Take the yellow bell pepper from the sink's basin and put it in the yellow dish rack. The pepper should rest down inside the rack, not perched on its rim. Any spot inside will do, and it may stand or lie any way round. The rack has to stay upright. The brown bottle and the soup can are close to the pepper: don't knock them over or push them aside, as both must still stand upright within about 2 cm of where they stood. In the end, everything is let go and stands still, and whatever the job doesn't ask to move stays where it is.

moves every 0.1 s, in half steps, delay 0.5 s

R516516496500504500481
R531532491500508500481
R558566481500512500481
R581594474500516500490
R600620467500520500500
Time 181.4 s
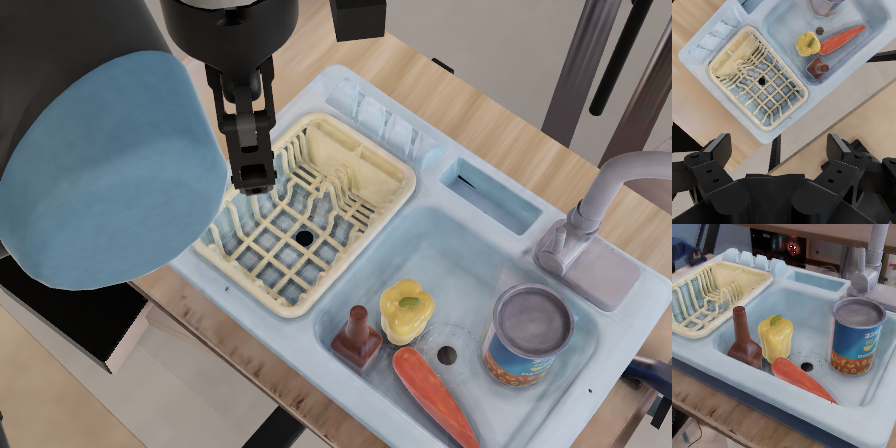C563 R485630333499600499515499401085

R610634463500522502500
R613644461500524502500
R613650461500524502500
R602648465500524502500
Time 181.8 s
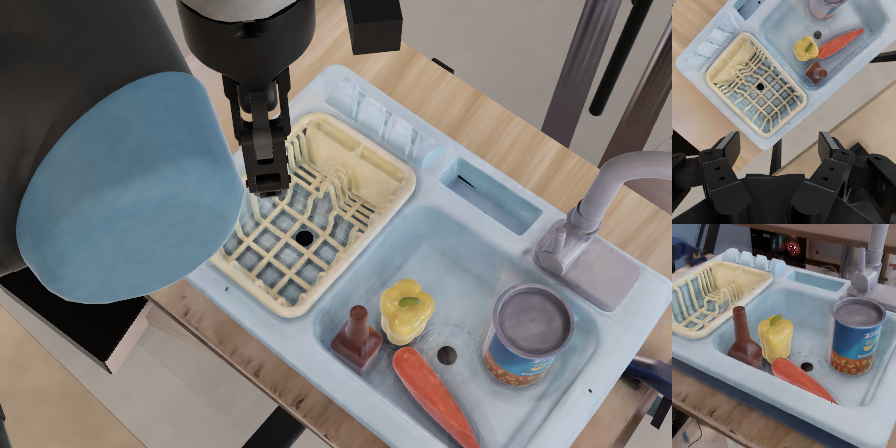C563 R490635331500600499512499401066

R588644469500524502500
R565626476500522502500
R546608481500520502500
R527576488500514500500
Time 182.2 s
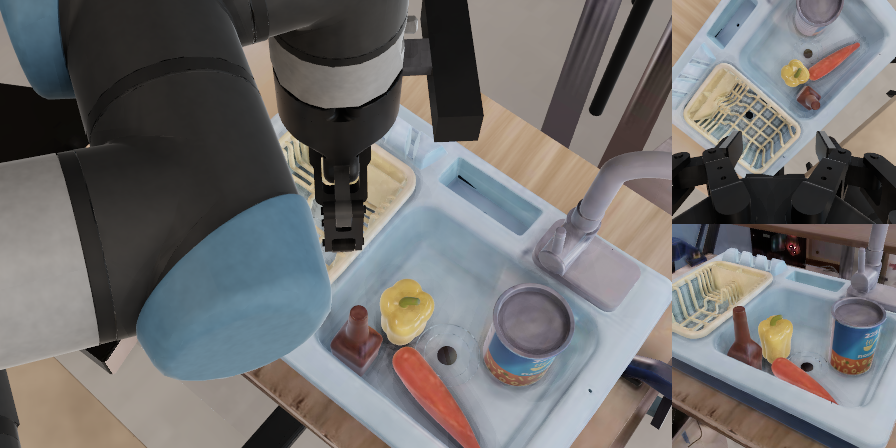C563 R503650328500600500503500400066

R513550492500510500500
R503530495
R499518496
R497512496
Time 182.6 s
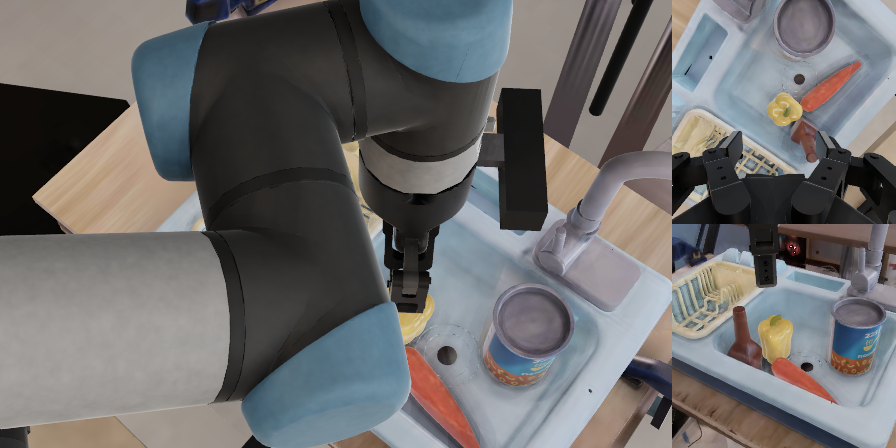C563 R513664325500600500494500400066

R495508497
R495506497
R496504499
hold
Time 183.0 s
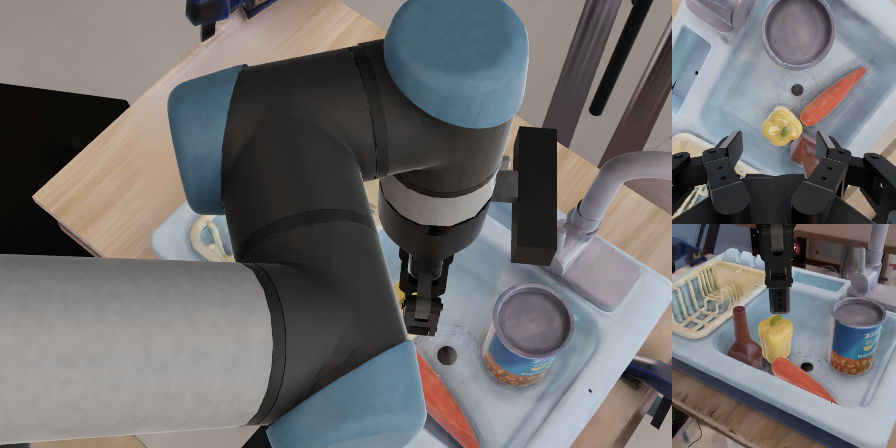C563 R516671324501600500490500401066

hold
hold
hold
R500522502
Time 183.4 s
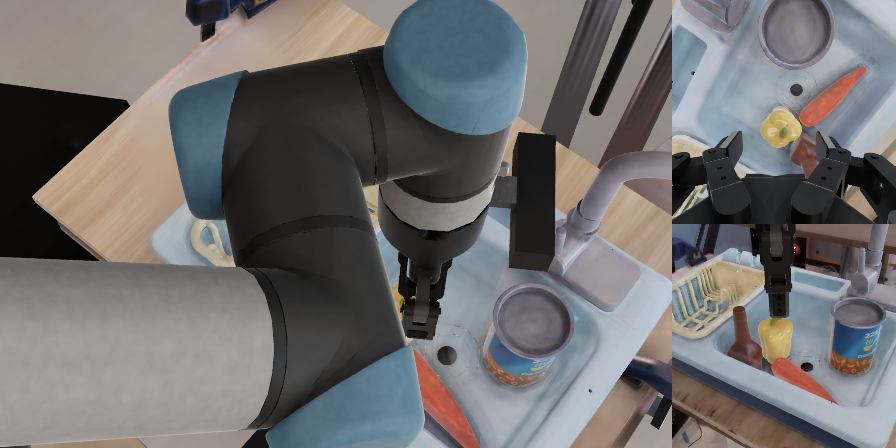C563 R516672323500600500489500401066

R498546502
R498570502
R496588503
R496582503
R498572502
R498550502
R498530502
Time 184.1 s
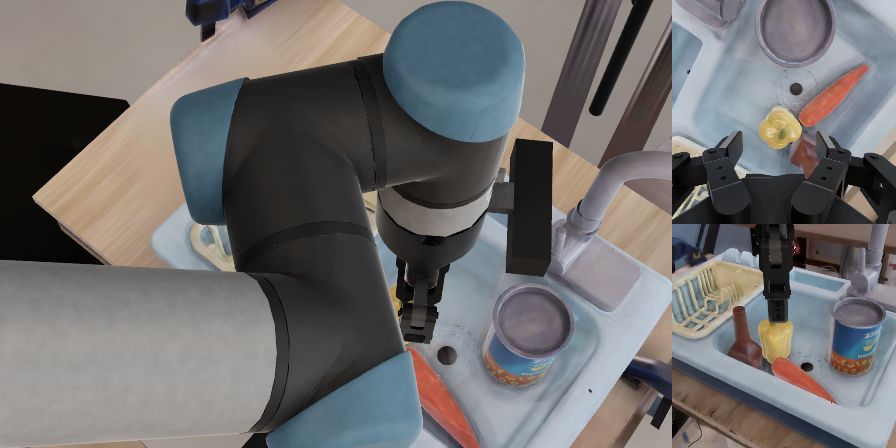C563 R516675323500600500489500401066

R500516502
R500508502
R500504502
hold
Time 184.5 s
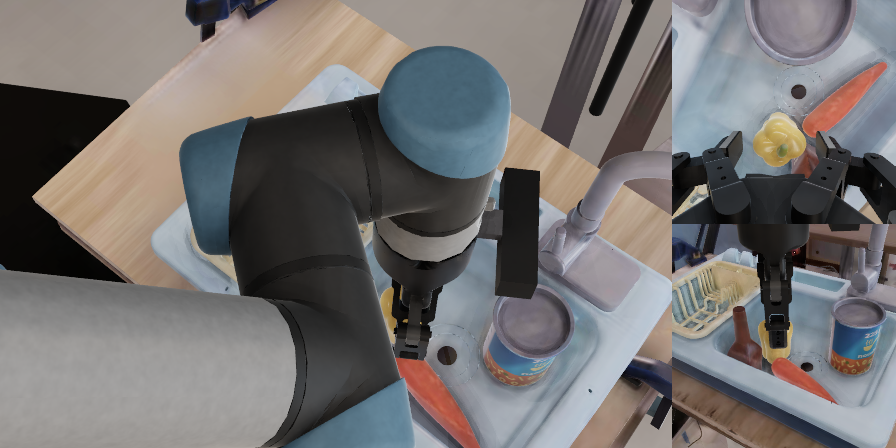C563 R515685323500600500489500401066

hold
hold
hold
R500498500500500502460
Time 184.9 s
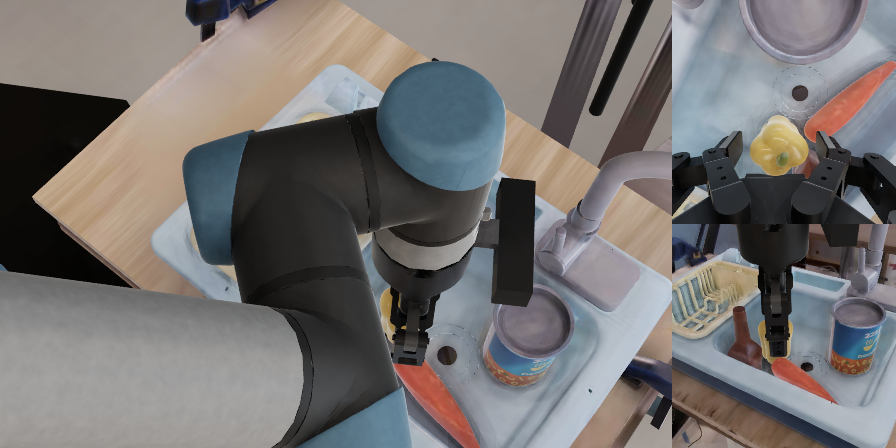C563 R515687323500600500489500401066

R500498500500500502460
R500498500500500502460
hold
R502498500500500500460
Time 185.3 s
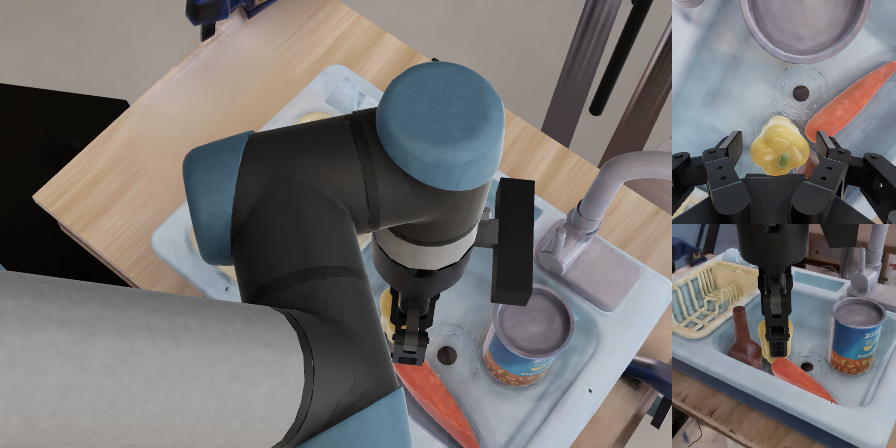C563 R515687324500600500489500401066

R502500500500500500460
R502500500500500500460
R502500500500500500460
hold
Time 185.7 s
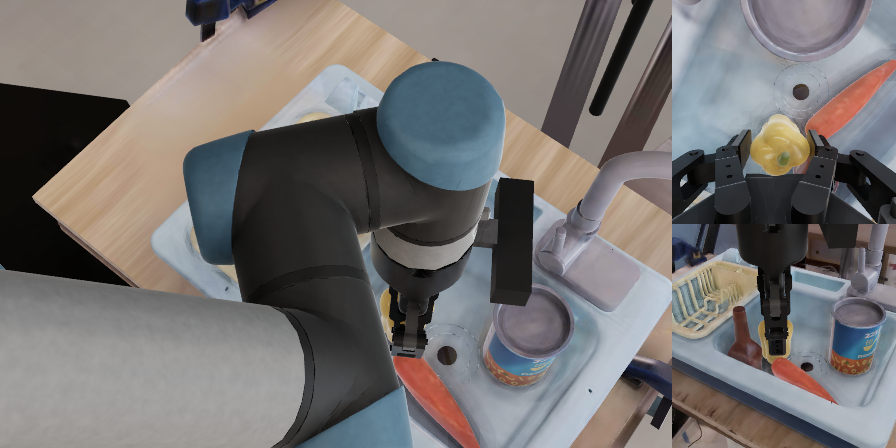C563 R515687324499600500489500401044

hold
hold
hold
R500478500
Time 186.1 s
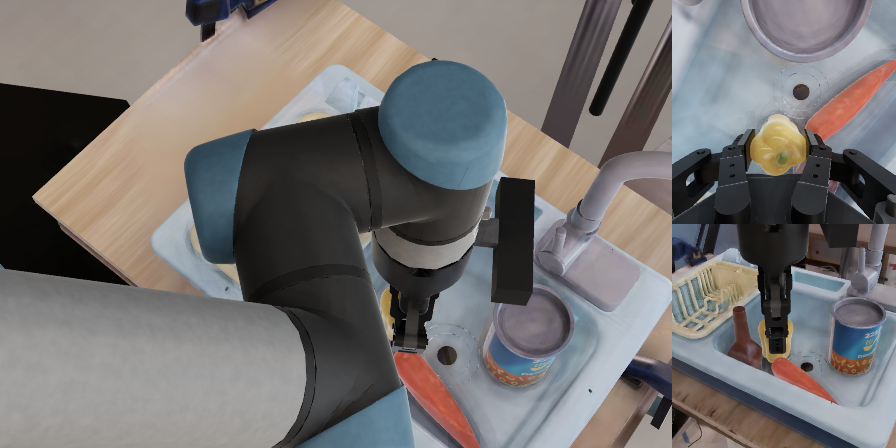C563 R515687324499600500489500401043

R500456500
R500412500
R500374500
R500340500
R500318500
R472324516
R443334535
R402378559
R370416580
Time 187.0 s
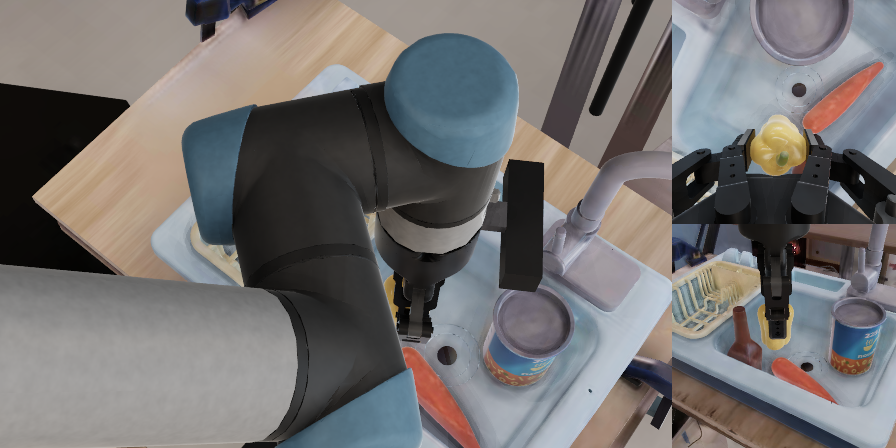C563 R515679324499600500489500401043

R355476588
R352524591
R381574570
R413610551
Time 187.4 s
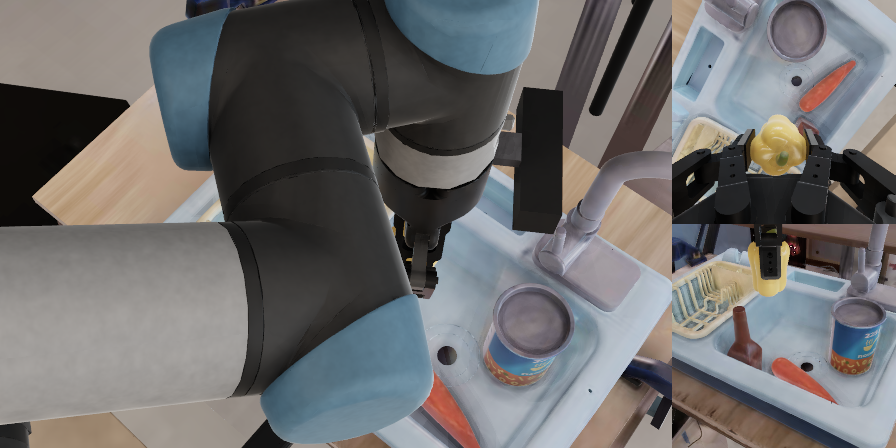C563 R513659325499600500489500401043

R446614530
R468608515
R481578507
R488550502
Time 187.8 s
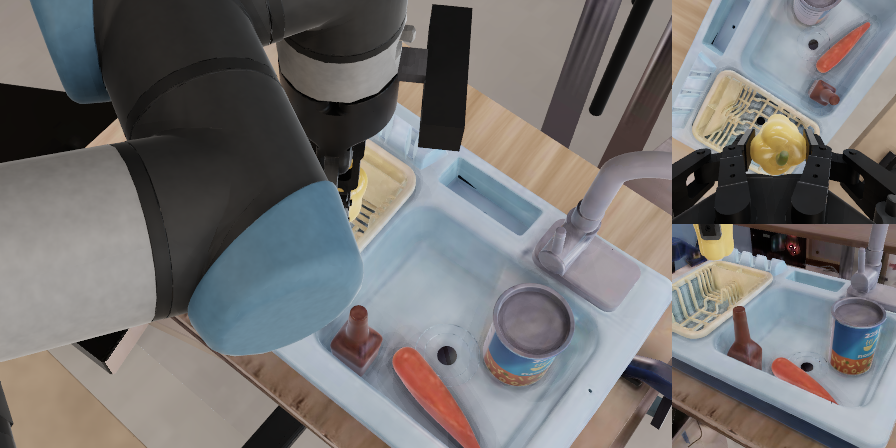C563 R495654337499600500489500401043

R492528501
R494516501
R494508501
R494506501
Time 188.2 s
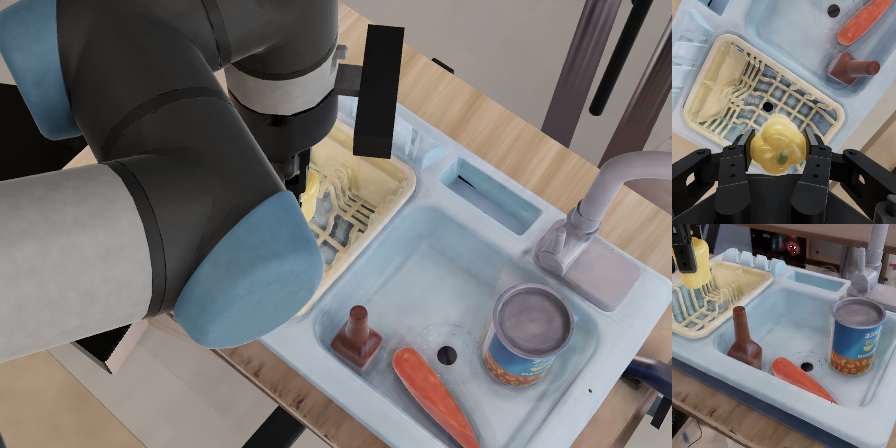C563 R490666340499600500489500401043

R496504501
R496502501
hold
hold
